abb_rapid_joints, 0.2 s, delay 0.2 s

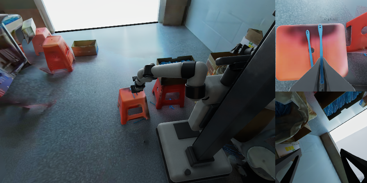R joints 48 67 125 -141 26 -40 -85, 283 -261 803, 77 3 -64, 33 84 43, 89. L joints -62 44 -109 -58 112 1 -2, 439 403 363, 50 2 -86, 8 -100 2, 6. Camera -487 498 1375, 67 -8 -74, -12 -99 0
T_ROB_R: MoveAbsJ [48.3,67.3,125.4,-141.3,25.9,-39.7,-85.3], vmax, fine, tool0;
T_ROB_R: g_MoveTo 89.5;
T_ROB_L: MoveAbsJ [-62.0,44.5,-109.1,-57.6,112.2,0.8,-1.5], vmax, fine, tool0;
T_ROB_L: g_MoveTo 5.5;

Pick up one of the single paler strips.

T_ROB_R: g_MoveTo 89.4;
T_ROB_L: MoveAbsJ [-64.2,45.7,-109.9,-59.9,112.8,1.4,0.9], vmax, fine, tool0;
T_ROB_L: g_MoveTo 0.0;
